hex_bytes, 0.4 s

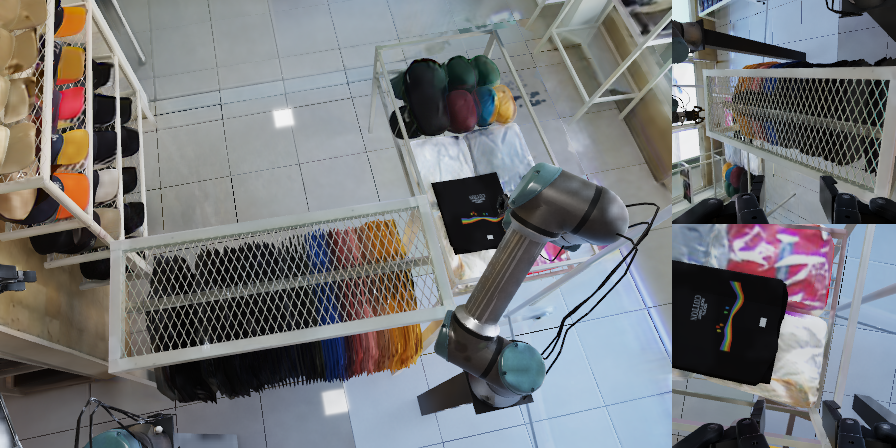R 587 1596 693, 0 100 0, 36 0 -93, 50. L -642 994 300, 60 76 26, -75 64 -15, 49. Camera 2039, 0 92 40, 100 0 0

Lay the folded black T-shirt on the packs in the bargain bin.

done
